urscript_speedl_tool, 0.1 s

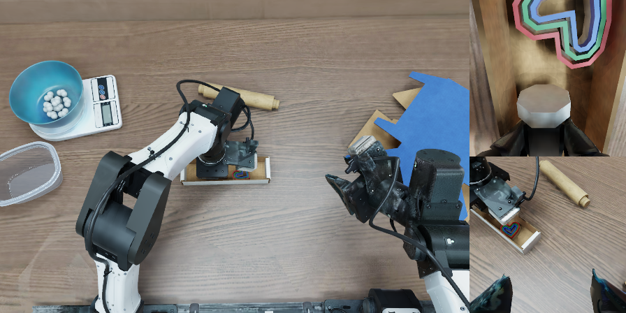R 185 683 230, -55 58 60, 75 2 66, 49. L -59 872 304, -1 100 0, 3 0 -100, 20. Camera 900, -1 93 36, 100 1 0

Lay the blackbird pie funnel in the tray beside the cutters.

speedl(in_tool([0.000, 0.000, 0.000, 0.00, 0.00, 0.00]), a=5) # right
rq_move(118) # right
speedl(in_tool([0.000, 0.000, 0.000, 0.00, 0.00, 0.00]), a=5) # left
rq_move(215) # left
